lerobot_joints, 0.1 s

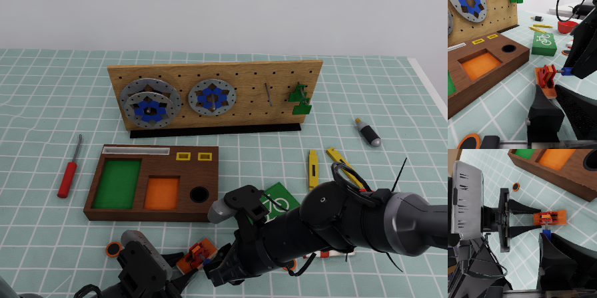R joints 43 100 -47 71 29 -55, 201 30 48, 1 64 -77, 59 -63 -51, 13. L joints -51 104 -6 -2 -64 1, 210 83 19, 60 -60 -53, -71 -70 -1, 29. Camera 34 32 551, 63 -2 -78, 0 -100 3
{"right_j1.pos": 43.4, "right_j2.pos": 100.3, "right_j3.pos": -47.1, "right_j4.pos": 71.3, "right_j5.pos": 29.5, "right_j6.pos": -55.5, "right_grip.pos": 13, "left_j1.pos": -50.7, "left_j2.pos": 104.0, "left_j3.pos": -6.1, "left_j4.pos": -2.2, "left_j5.pos": -64.1, "left_j6.pos": 1.2, "left_grip.pos": 30}

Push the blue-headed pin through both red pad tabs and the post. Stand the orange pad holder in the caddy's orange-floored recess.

{"right_j1.pos": 43.4, "right_j2.pos": 101.6, "right_j3.pos": -49.1, "right_j4.pos": 70.3, "right_j5.pos": 30.5, "right_j6.pos": -54.5, "right_grip.pos": 0, "left_j1.pos": -50.7, "left_j2.pos": 104.0, "left_j3.pos": -6.1, "left_j4.pos": -2.2, "left_j5.pos": -64.1, "left_j6.pos": 1.2, "left_grip.pos": 0}
